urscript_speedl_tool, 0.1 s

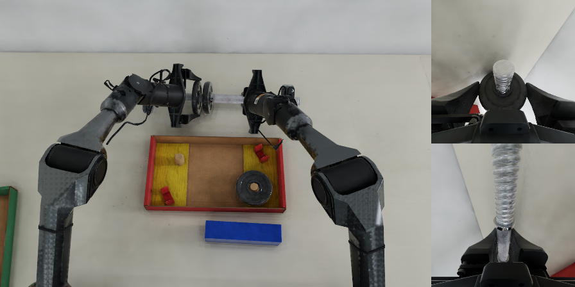R 96 861 533, -25 77 59, -3 60 -80, 24. L -47 857 537, 63 69 37, 4 -50 87, 94. Camera 909, 1 91 42, 100 -1 0

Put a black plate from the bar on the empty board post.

speedl(in_tool([0.000, 0.000, 0.000, 0.00, 0.00, 0.00]), a=5) # right
rq_move(255) # right
speedl(in_tool([0.015, -0.003, -0.013, 0.00, 0.00, 0.00]), a=5) # left
rq_move(121) # left
